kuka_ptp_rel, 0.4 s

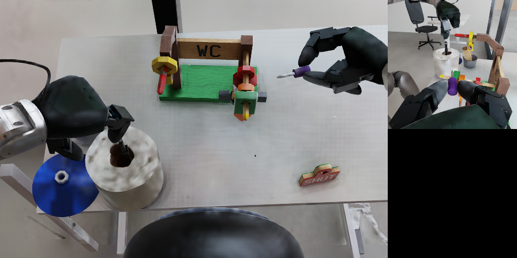R joints -67 -55 74 49 69 -9 35, 380 -144 202, -23 94 -25, 97 24 -1, 12, tips -13 77 129, -13 98 127, -50 44 61. L joints -56 90 -59 -6 8 -31 -7, 266 171 182, -22 -10 -97, 47 -88 -1, 42, tips 29 60 122, 32 110 128, 53 42 46. Camera -8 5 766, 46 3 -89, 1 -100 -3

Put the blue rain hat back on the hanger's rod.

R: GRIP(0.0)
L: PTP_REL {A1 -3.92, A2 3.35, A3 1.65, A4 0.19, A5 -9.20, A6 0.28, A7 -7.34}
L: GRIP(48.4)
